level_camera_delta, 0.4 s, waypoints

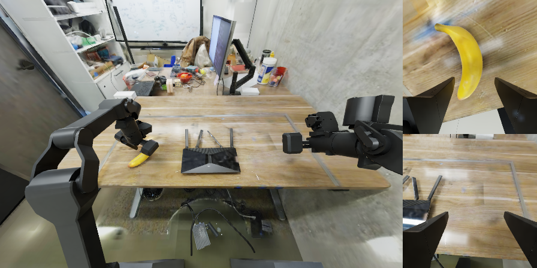R 334 347 296, -3 71 70, 100 -1 5, 86. L -280 474 349, -6 100 3, 90 7 -43, 61. Camera 539, -1 72 69, 100 1 0

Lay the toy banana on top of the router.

R500500500500500500501 L499550509500497500486
